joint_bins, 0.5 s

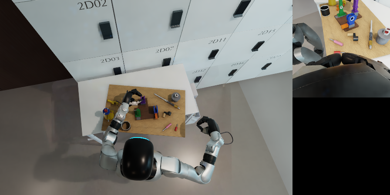R joints 16 -60 -28 -1 10 18 38, 238 -315 157, 15 80 -58, 97 -23 -6, 0, tips -25 84 130, -23 89 123, -55 42 57. L joints -32 17 -21 18 -7 29 6, 394 31 118, 21 -96 -19, 98 21 2, 19, tips 25 68 127, 30 97 126, 56 43 50. Camera -14 -21 1181, 36 2 -93, 8 -100 1

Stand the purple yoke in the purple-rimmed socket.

128 128 128 128 128 128 128 0 128 128 128 128 128 128 128 128 128 129 125 127 143 131 113 129 0 128 128 128 128 128 128 128 128 128
